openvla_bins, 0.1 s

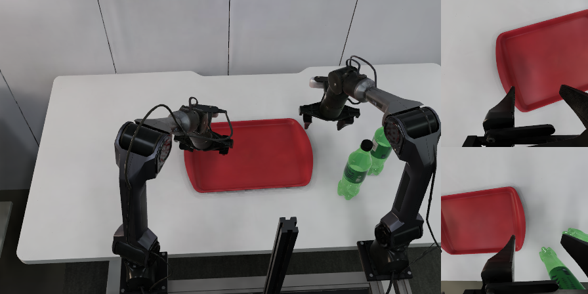R 295 -65 1370, -5 47 88, 100 4 4, 88. L -37 6 1376, 14 33 93, 98 11 -18, 88. Camera 1216, 0 -59 -81

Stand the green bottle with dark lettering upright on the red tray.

137 127 107 140 126 126 249 147 132 120 140 141 135 248
